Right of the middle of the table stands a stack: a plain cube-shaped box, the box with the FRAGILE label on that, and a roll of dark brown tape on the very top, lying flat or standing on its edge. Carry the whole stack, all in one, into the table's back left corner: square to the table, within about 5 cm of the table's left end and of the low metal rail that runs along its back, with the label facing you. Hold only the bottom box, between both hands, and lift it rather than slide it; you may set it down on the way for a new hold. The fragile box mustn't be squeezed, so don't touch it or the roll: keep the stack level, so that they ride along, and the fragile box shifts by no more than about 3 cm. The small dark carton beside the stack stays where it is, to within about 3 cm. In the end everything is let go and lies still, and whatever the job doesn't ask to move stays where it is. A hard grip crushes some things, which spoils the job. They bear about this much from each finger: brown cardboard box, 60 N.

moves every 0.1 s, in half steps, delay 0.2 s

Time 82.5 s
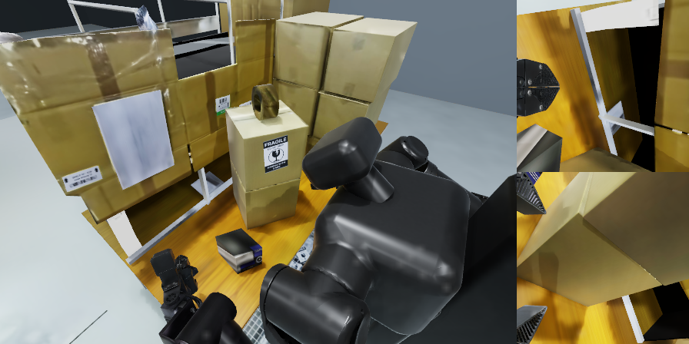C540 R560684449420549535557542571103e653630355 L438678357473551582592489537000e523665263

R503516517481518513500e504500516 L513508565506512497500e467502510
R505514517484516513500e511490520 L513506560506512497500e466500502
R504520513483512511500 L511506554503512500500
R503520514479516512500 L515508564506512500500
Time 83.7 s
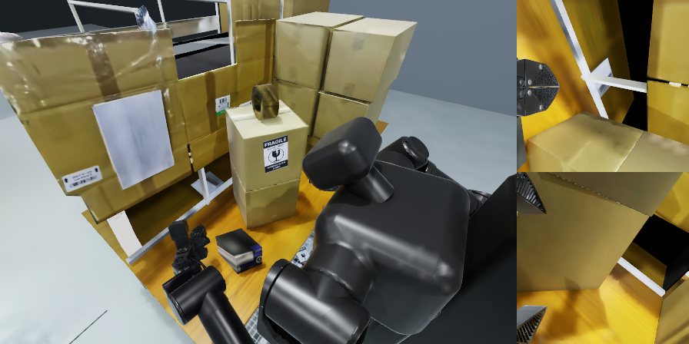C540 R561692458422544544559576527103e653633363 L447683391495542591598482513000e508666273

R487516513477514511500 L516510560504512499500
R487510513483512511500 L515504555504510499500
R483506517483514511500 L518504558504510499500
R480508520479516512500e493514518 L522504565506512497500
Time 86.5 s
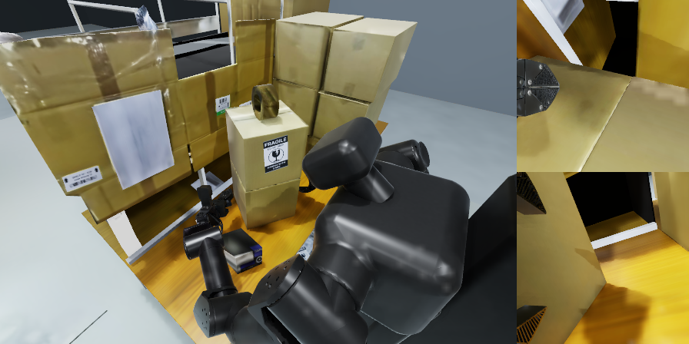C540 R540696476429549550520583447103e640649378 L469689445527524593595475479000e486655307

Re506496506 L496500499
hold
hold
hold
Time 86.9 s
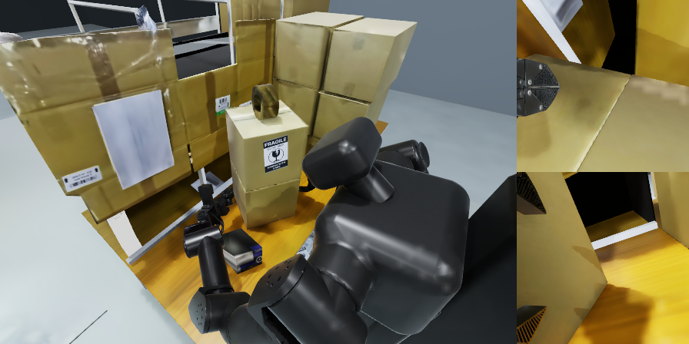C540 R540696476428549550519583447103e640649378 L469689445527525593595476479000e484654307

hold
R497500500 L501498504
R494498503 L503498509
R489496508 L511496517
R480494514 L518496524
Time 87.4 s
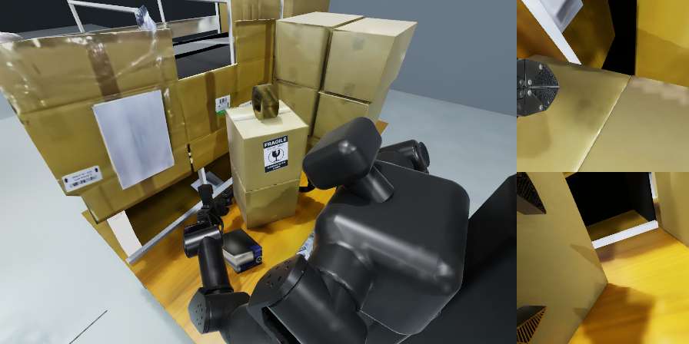C540 R539697476428549550519582447103e640649379 L469689445527525593595476479000e484654307

R476494512 L527496524e494490517
R476496507 L527496522e491490511
R484498504 L515500510
R490498501 L507500504
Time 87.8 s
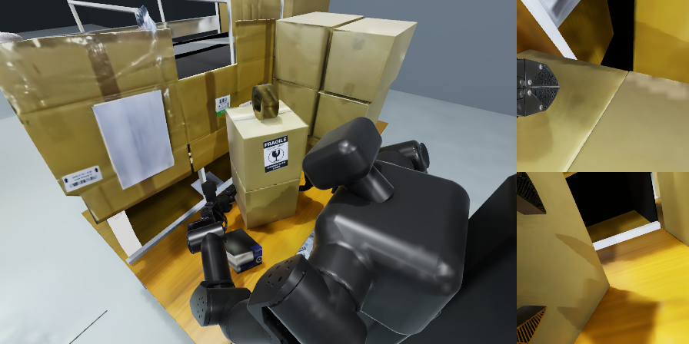C540 R536696477428549550519582447103e638650381 L473688450527525593595476479000e484653310

R493498501 L507500504
R489498500 L514500506
R487496498 L518500507
R489496497 L520500506501504499500e489492503
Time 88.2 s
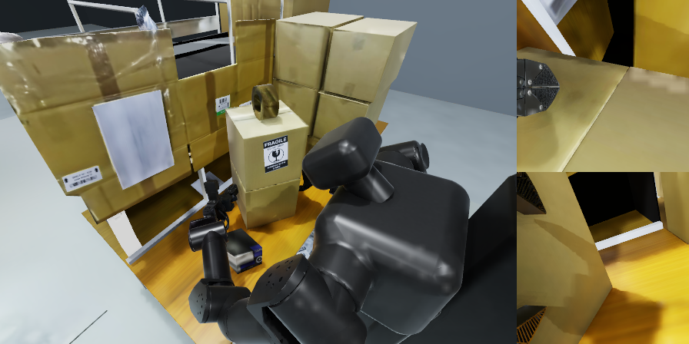C540 R534696477428549550519582447103e637651381 L474688450526525593595476479000e483652310

R490496496 L520500503e484490501
R489494494 L518500502
R486494494500496503500 L523500503
R485494493e503496509 L525500503
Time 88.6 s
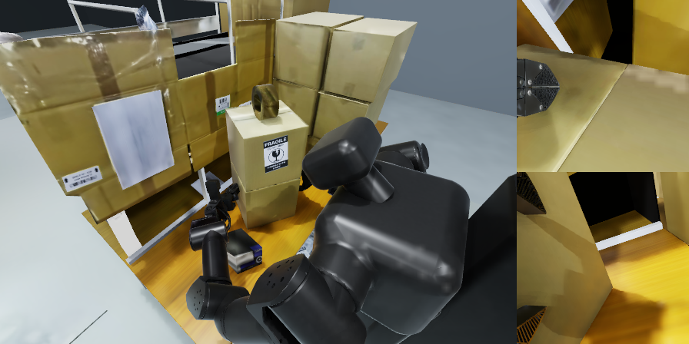C540 R534696477429549551519582447103e637652381 L475688451526524593595477479000e482651310

R483492491 L530498505500506497500
R485492490 L530498505500506497500
R485492490 L530498505500506497500
R485492490 L528498503500506497500e496494504
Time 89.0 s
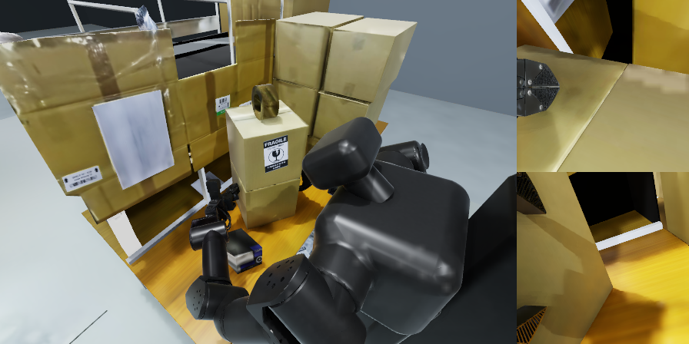C540 R533696478429549550519582446103e637651382 L475688451526525593595477480000e481651310

R485492490 L528498503500506497500e496494504
R485492490 L528498503501506499500
R485492490 L527498505501506499500
R485492490 L527498505500506497500
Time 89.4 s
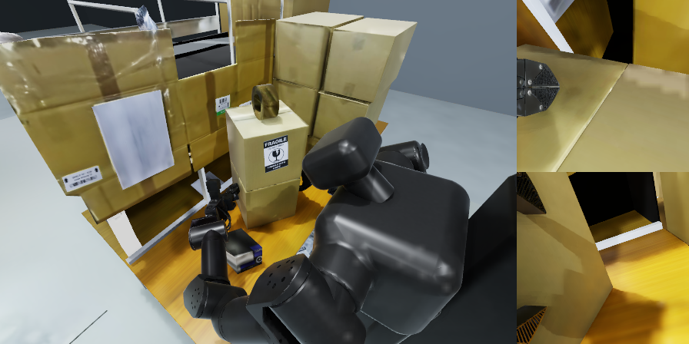C540 R533696478429549551519582446103e637651382 L475688451526525593595477479000e480651310

R485492490 L528498503500506497500
R485492490 L528498503500506497500
R485492490 L528498503500506497500
R485492490 L528498503500506497500
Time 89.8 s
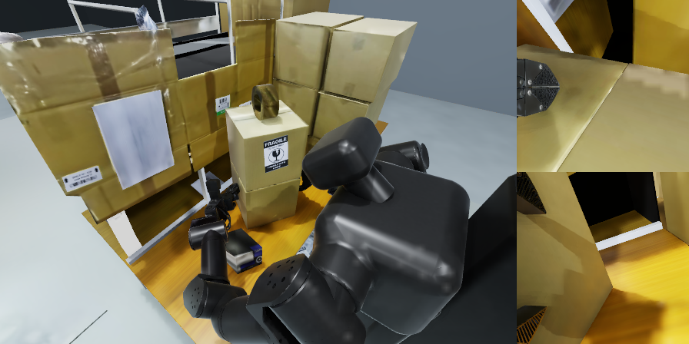C540 R533696478429549551519582446103e637651382 L475688451527525593595476479000e480650310

R485492490 L528498503500506497500
R485492490 L528498503500506497500
R485492490 L528498503501506499500
R479488487501494504500 L540494509503508497500
R473484484501492504500 L551488512504510496500
R473482484501492504500 L551484512504508496500
R472478486501494504500 L549480513504508496500
R472466486500494506500 L548468512504510496500
R470456484501492507500 L548456512504510496500e487490501
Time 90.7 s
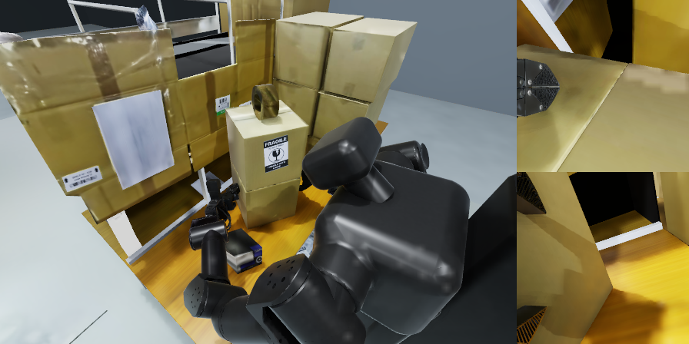C540 R534696478429550551519582447103e637651382 L475688451526524593595477479000e480650310

R469438483503492509500 L545438512504508496500e480488497
R472430483503492506500 L545432509504510499500
R472424483503492506500 L545424509506510497500
R471422481503492506500 L544420508507510496500
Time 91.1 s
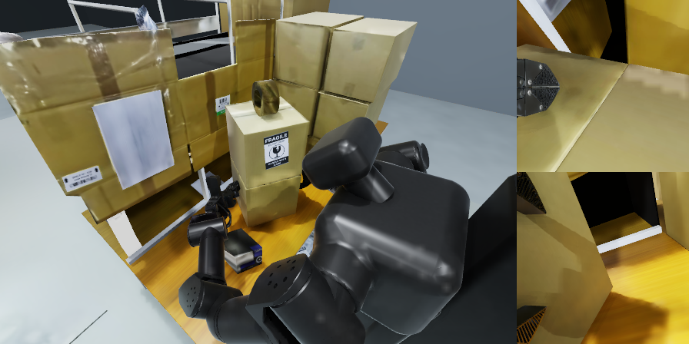C540 R534690478430550551520582446103e638651382 L476682452526526593595476480000e477648309

R468420481503492506500 L541416505507510496500
R468420478501492507500 L540416503506510497500
R463420477501490507500 L535416499506508497500
R461418474504490507500 L531416495507508496500
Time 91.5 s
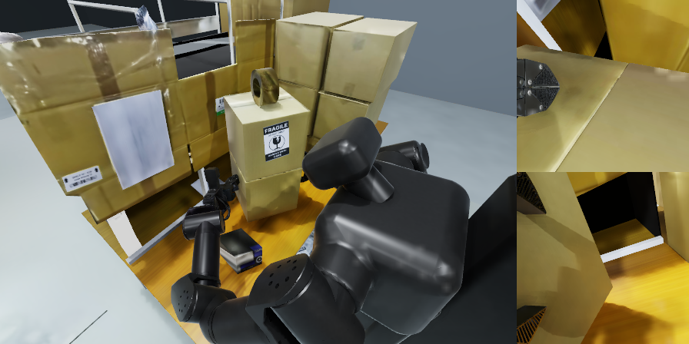C540 R533679477430550550520582446103e638650383 L476671451526526593595476480000e473646306

R454418470506490506500 L526418486507506496500
R451418467504490504500 L520418480506506497500
R444420460503488506500 L513420473506504497500
R440424455503486506500 L509424469506504497500
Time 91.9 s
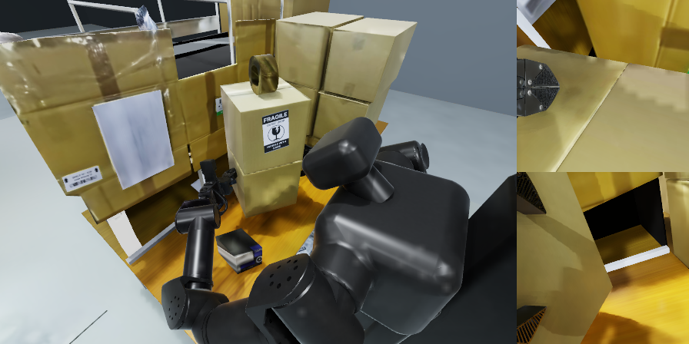C540 R530668475429551549521582446103e637651385 L473660447525525594595476481000e469644302

R435434451503486506500 L505436462504502496500
R433442448504486504500 L499444459504502496500
R428458444503484506500 L496460453504502496500
R429470441501484504500 L493472450504500496500
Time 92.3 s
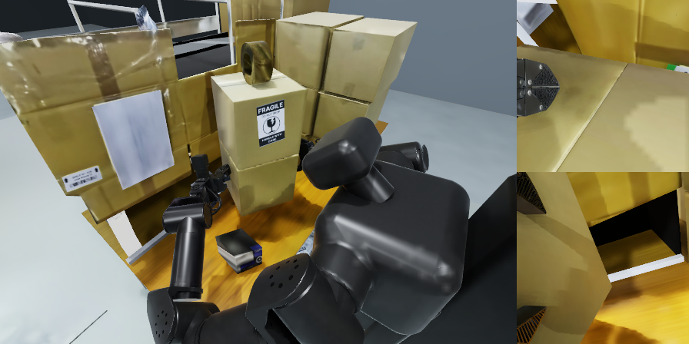C540 R523658470427550547523582447103e634652389 L467650439521525595596477485000e466642294

R429480438500484503500e463520514 L494484448504500496500e508512451
R426482438501484504500e459522512 L491486448504498496500e510512451
R426484438501484504500 L489488449504498496500
R429486438501486504500 L491488448504500496500
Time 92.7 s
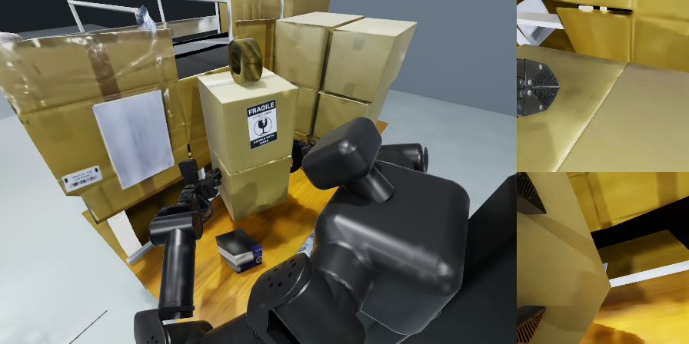C540 R512656462425550543526582449103e628655392 L458648428515525596597477491000e465641284

R429484438501486504500 L491488448504500496500
R429486438500484503500 L489488449504500496500
R430486440500484503500 L491488450504500496500
R431488441500486503500 L491488450504500496500e515502455
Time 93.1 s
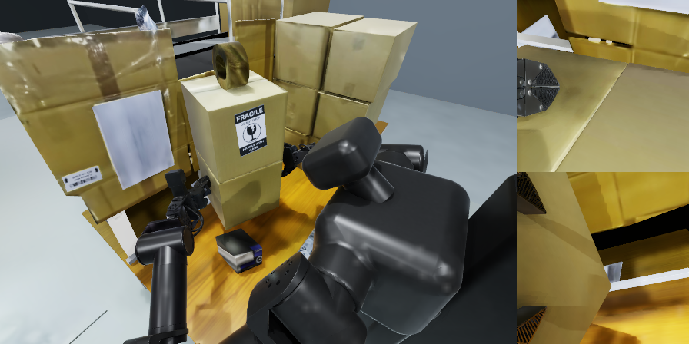C540 R501656453423550539529582451103e621658395 L449648417509525596597477497000e465641273

R431488438499486504500 L491486450504498496500e516502456
R431490438499486504500e446518497 L488490450504498496500
R431488438500486503500e445518495 L489490452504498496500
R430488437500486503500 L488490450504498496500
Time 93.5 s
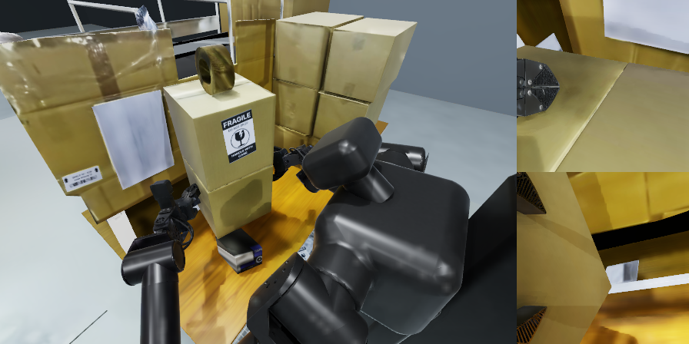C540 R491656445421550534532582453103e612661396 L441648406503525597597477503000e467639264

R430486437501486504500 L488490450504500496500
R431488436500486503500 L486490452504500496500
R433488437500486503500 L486492452504498496500e516492462
R431488436499486504500e450502515 L486490452503498497500e517494463
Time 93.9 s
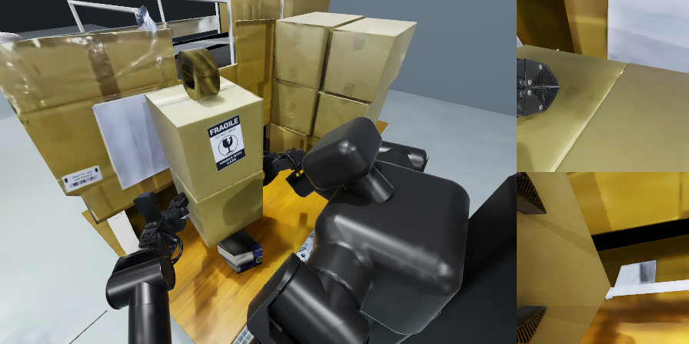C540 R480656437419551531535582455103e603664396 L432648394498525597597476508000e469636254

R433488437500486503500e452498519 L488490453503498497500
R433486437503484503500 L488492453504498496500
R431486436500484503500 L486492455506498497500
R431488433500486503500 L485494453503498497500
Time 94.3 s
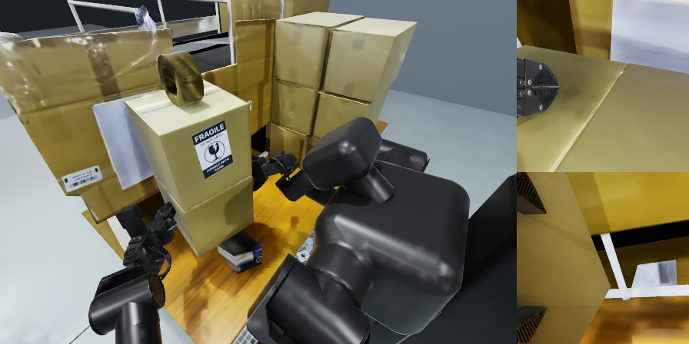C540 R469656428418551526537582457103e594664397 L424648383491525597596477515000e471632246

R433486431500486503500 L484494452503498497500
R433486429500484503500e447490521 L482494453503498497500
R433486431500484503500e447486526 L482496453503498497500e517490475
R433484431503484503500 L484496455503498497500e519492476
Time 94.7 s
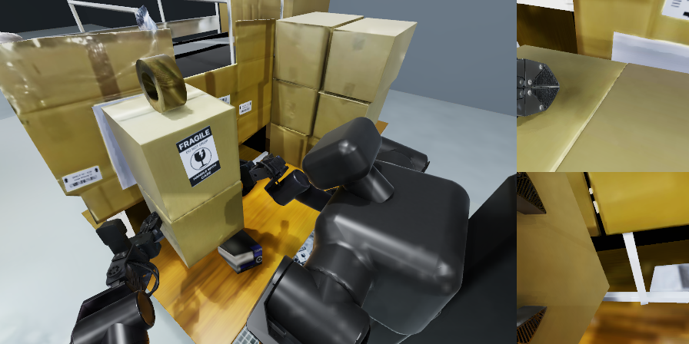C540 R458656420417551521540582458103e584664397 L415648372485525596595477520000e473628240

R434484430500486503500 L484496455504498496500
R434484430500486503500 L482494456504498496500
R437484433501486504500e447480518 L485494459503498497500
R441482434501486504500e452478525 L488494462504500499500
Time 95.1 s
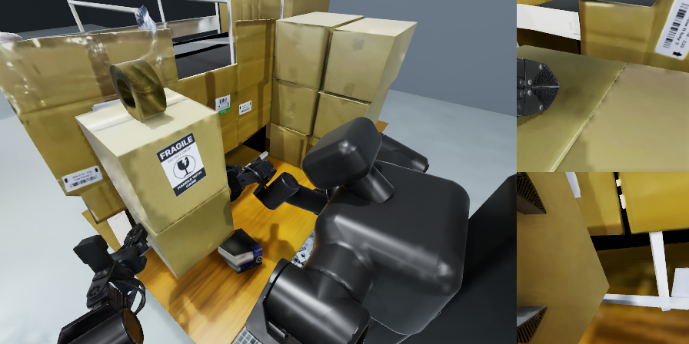C540 R447656411416552517542582461103e575662399 L407648361480525595594477526000e476625235

R447484440503486503500 L493498470504500499500
R451486441501486504500 L493500473
R458494446500488503500 L497504480503502497500
R461500449500488503500e472482517 L499510487501502499500e511516500
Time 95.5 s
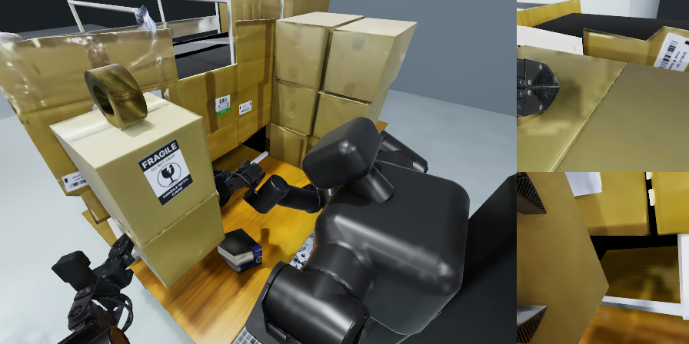C540 R438656405415551514544582464103e568659401 L401648352476524594593477530000e478623232

R465510456499490504500e481484524 L503520494e511526506
R471516464501490504500 L508528503506504497500
R478526469501492504500 L514536511507504496500
R482534473501492504500 L517544517506504497500
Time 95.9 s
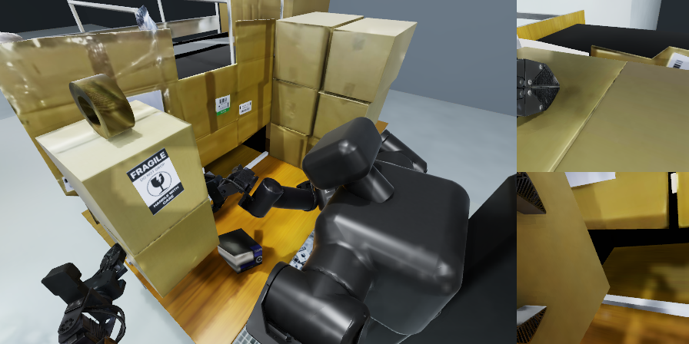C540 R433661401415551511545582464103e565657403 L397653348473525593592478532000e479626233

R485540473500492503500e506498509 L520548520506506497500
R488542473500492503500e504496513 L521548524506508497500
R488538476500494503500 L521546527506508497500
R486534474499494504500 L521544527506508497500
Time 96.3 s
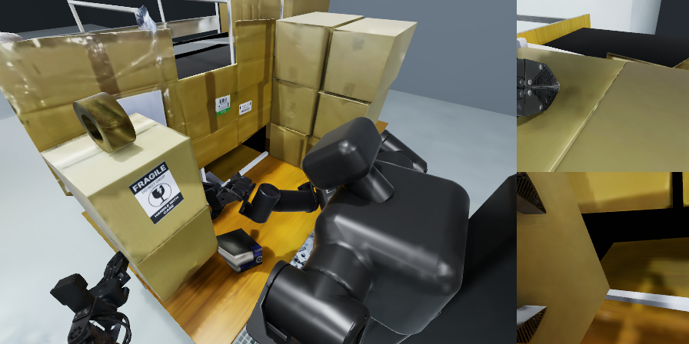C540 R431672402415551511545582465103e566658403 L396665348472525593592477533000e480631236

R485536473499492504500 L521546527506506497500
R485536473499492504500 L522548529506506497500
R485534473499492504500e499498504 L524546530507508496500
R486532472497494506500e497496506 L524542530507508496500
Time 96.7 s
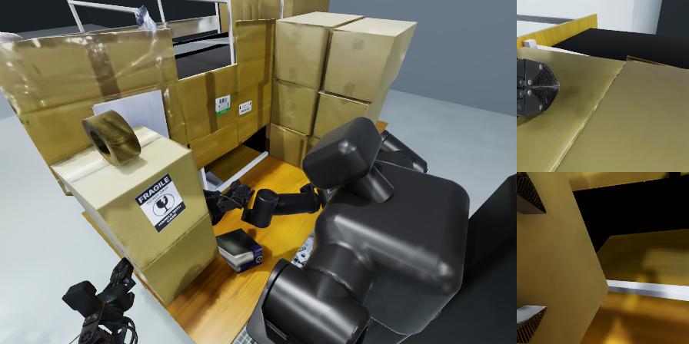C540 R430683403415551511545582466103e568658404 L395675349472525593591478534000e481637241

R486508472500492506500 L525522529506508497500e510530527
R485502470500492506500 L525516529506508497500e510528524
R481500469499492507500 L522516529507506499500
R483498466497492506500 L522514526507506499500
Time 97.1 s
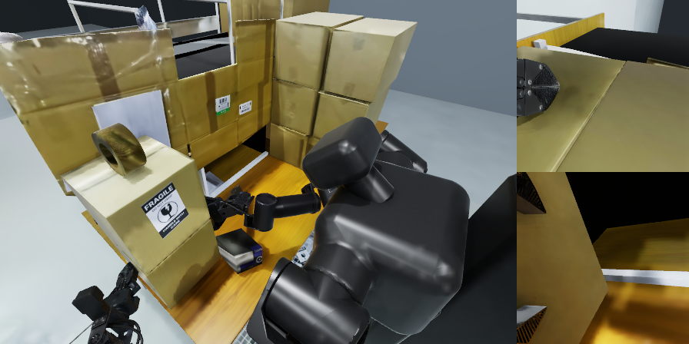C540 R430691404415552512545582465103e568658404 L395683350473525593592477533000e482642245

R483494463497492506500e490494507 L524510524506508497500
R483492463499492507500e489492508 L524508524506508497500
R488490470501492504500 L525506523506508497500
R490488473500494503500 L525504520503506497500
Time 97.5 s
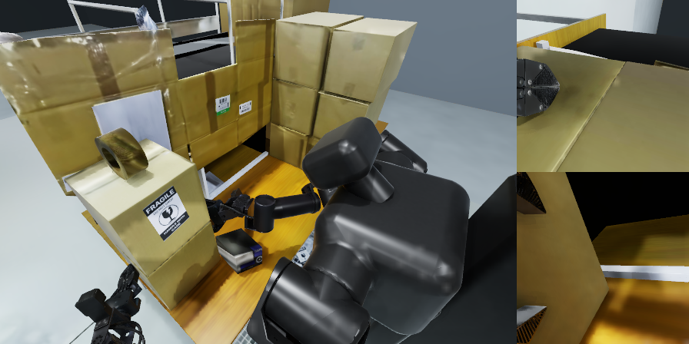C540 R430694404415551511545582465103e568658405 L394686351473525593591477533000e482644247

R490490473497494503500 L522506517503506497500
R492490474497494503500 L522506517503506497500
R493490476499494501500 L521506513
R493490479e494490514 L520506512500504497500
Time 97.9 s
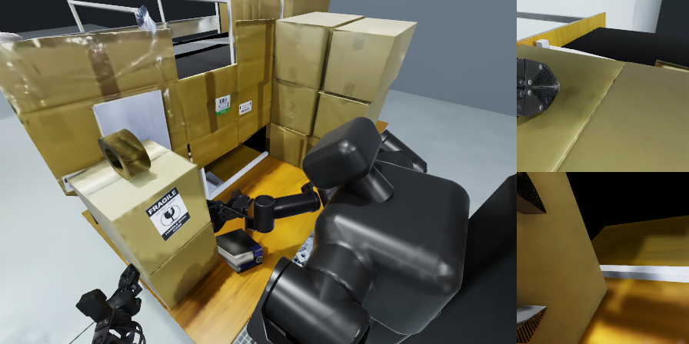C540 R430695405415551512545582465103e568657406 L394687351473524593592476533000e482645248

R495492480e494490517 L517508509
R495490483 L517506509
R493490482 L515504510
R493488482 L515504510
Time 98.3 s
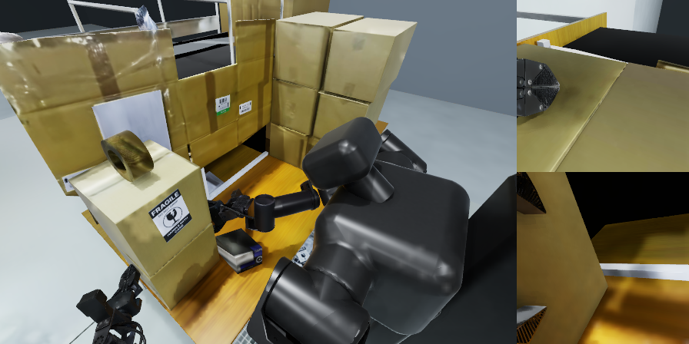C540 R430696405415552511546582465103e568656408 L395687351473524593591476533000e482645248

R493488482 L515504510
R493488482 L515504510
R493488482 L515504510
R493488482 L515504510
R493488482 L515504510
R493488482 L515504510
R493488482 L515504510
R493488482 L515504510
R493488482 L515504510
R493488482 L515504510
R493488482 L515504510
R494490486500498503500 L513504507
R497492489 L510502504500502500500
R497492494 L506502503
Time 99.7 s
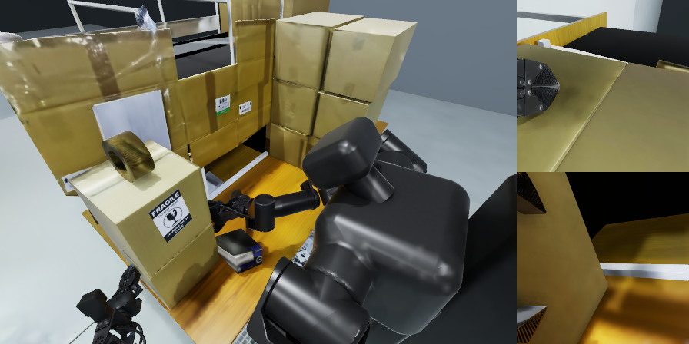C540 R430696405415552511546582465103e568656408 L395687351473524593592476532000e482645248

R499494499501498501500 L503502500
R506490503 L500502492
R510486507 L496502482
R531478512e527494527 L495498455
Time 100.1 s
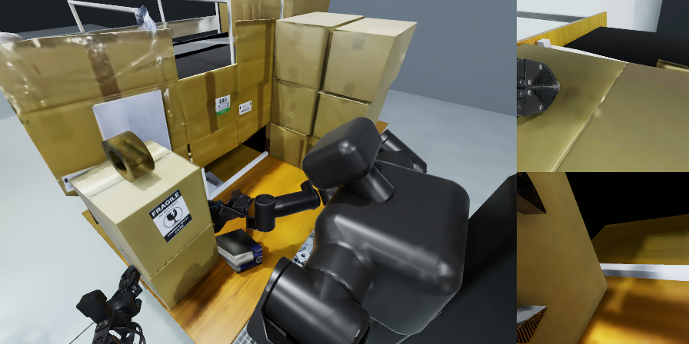C540 R431695405415551511545582466103e569656410 L395687350474524593592476532000e483644247

R551474520e543494533 L497496431
R539482515 L501502446
R542484506 L512500449
R555478505 L522492439
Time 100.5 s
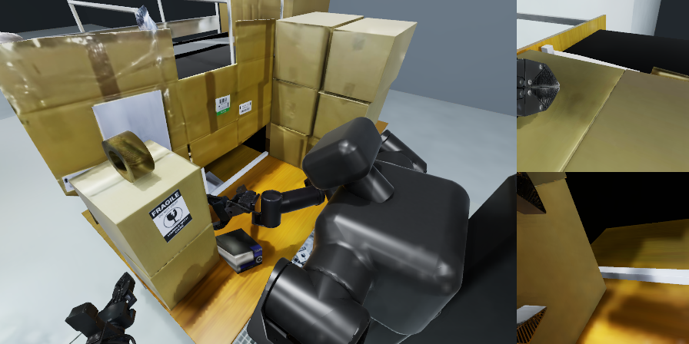C540 R437690406414551510545583466103e575655414 L394686341474524593592477532000e484642243

R559478506 L521494432
R561478499 L529498432496500499540
R564478496 L535496435497500497540e539480457
R559484495 L535498438497500497540e541484462
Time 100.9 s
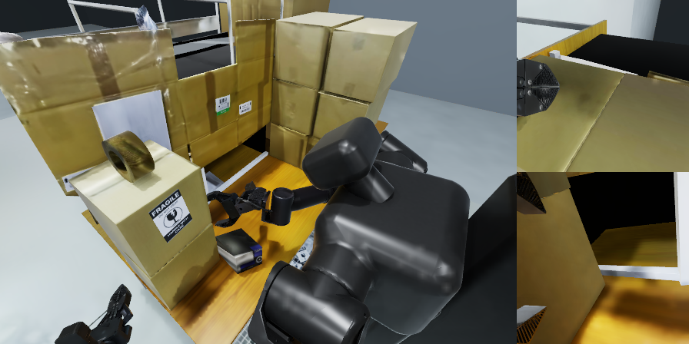C540 R448685406414551510545583466103e583655416 L398683330474524594592476532006e488638236

R537492498e531504498 L523504461499498499540
R528494497e524504493 L520504469499500499540
R528492497 L522498471500500500540
R530494499 L520498469500500500540
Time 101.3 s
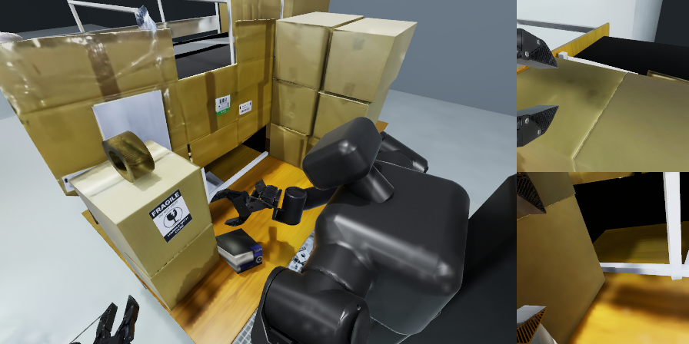C540 R456682404414551510545583467103e591655417 L402682322474525593592476532062e493634230

R524496502 L517500475499500499528
R521498502 L513500479500500497517
R517498500 L511500483500500497506
R511500503 L507502490
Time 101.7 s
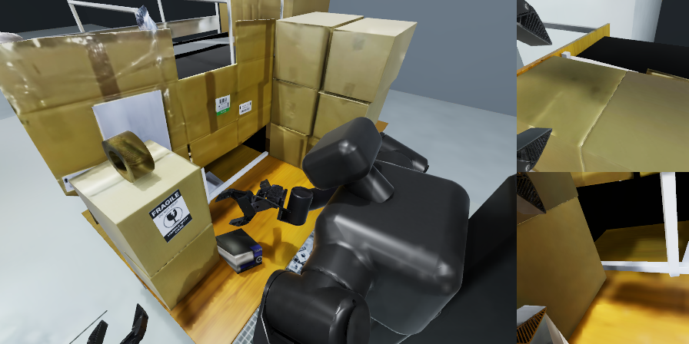C540 R461681404414551510545583466103e594655417 L405681317474524593592476532102e496633227

R510500502 L507502493
R510500502 L507500490
R510500502 L509498489
R511502500 L509500489
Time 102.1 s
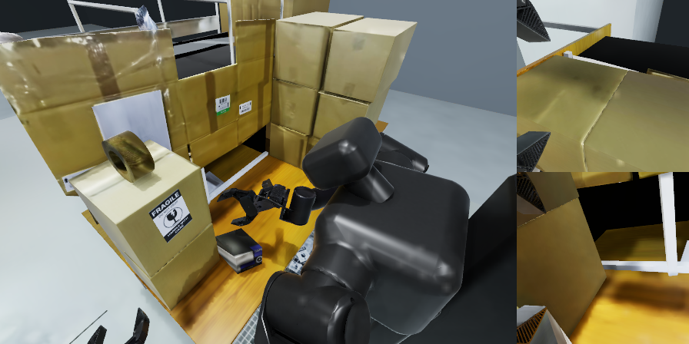C540 R462680403414551510545583466103e596654418 L406680315474525593592476532103e497632226

R513502502 L507500490
R510502502 L506502492
R506502503 L504500496
R503502503
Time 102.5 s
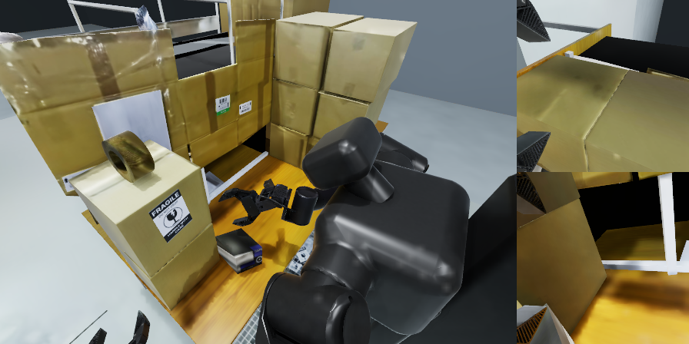C540 R464680403414551510545583466103e597654418 L407680313474525593592476532103e498631225

R503502503
R503502503
hold
hold
